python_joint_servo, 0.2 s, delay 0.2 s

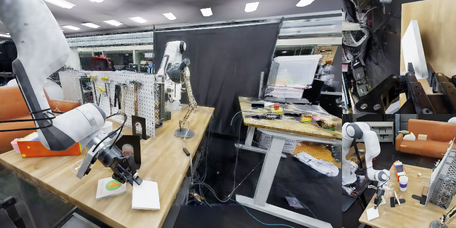R joints 22 35 -22 -135 -80 137 71, 443 -180 52, 8 -82 -57, -6 57 -82, 24. Camera 143 -470 444, 84 45 -31, 48 -88 3
arm.servo_j([0.380, 0.604, -0.391, -2.365, -1.399, 2.399, 1.246])
arm.gripper.move(0.024)

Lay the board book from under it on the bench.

arm.servo_j([0.430, 0.596, -0.342, -2.358, -1.295, 2.353, 1.246])
